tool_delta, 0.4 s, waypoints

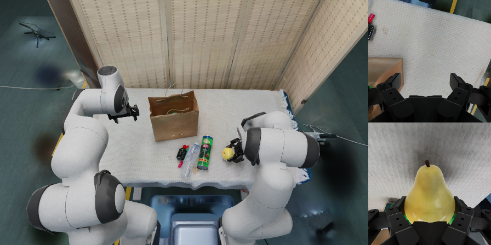R 278 1153 530, -64 77 -1, 0 -1 -100, 71. L -278 875 583, 0 100 -1, -98 -1 -18, 79. Camera 1205, 1 84 55, 100 -1 0

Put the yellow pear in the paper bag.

R347460444501514534460 L500500500500500500500
